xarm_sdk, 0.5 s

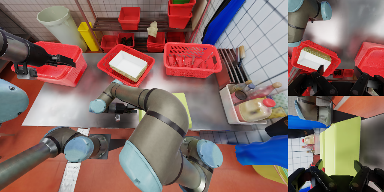R 252 42 71, 6 -92 -40, -3 40 -92, 88. L 374 381 406, 47 -1 -88, 2 100 0, 87. Camera 57 -12 753, 41 2 -91, 2 -100 -1
right.set_servo_cartesian([252.2, 41.9, 71.1, -113.4, -0.1, -176.2])
right.set_gripper_position(850)
left.set_servo_cartesian([373.8, 381.2, 406.5, 180.0, 28.0, 178.8])
left.set_gripper_position(844)

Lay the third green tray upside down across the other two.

right.set_servo_cartesian([291.7, 52.4, 139.6, -125.2, 13.1, -202.4])
right.set_gripper_position(462)
